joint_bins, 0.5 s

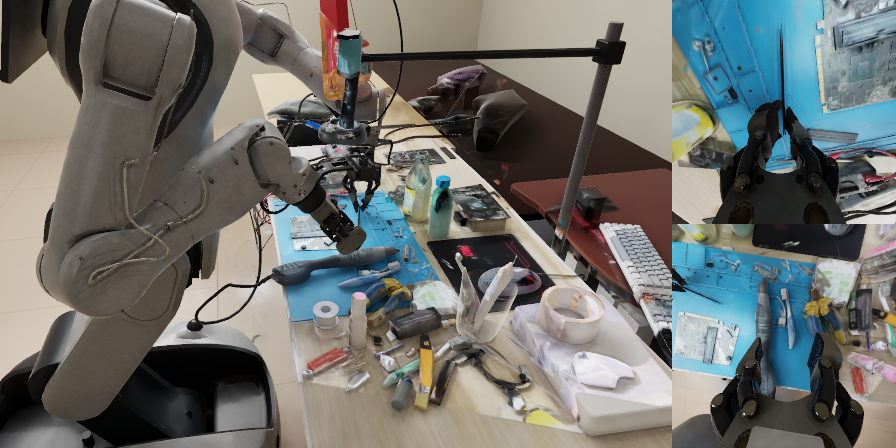R joints -104 -57 63 -140 -84 35 68, 298 -161 113, 62 8 -78, 13 -99 0, 66. L joints 24 -55 -3 -81 54 -51 -32, 379 92 27, -10 -38 -92, -96 28 -1, 4. Camera 112 -942 618, 17 84 -51, 98 -20 0

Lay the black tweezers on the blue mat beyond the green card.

128 128 128 128 128 128 128 139 122 126 140 132 129 133 139 0
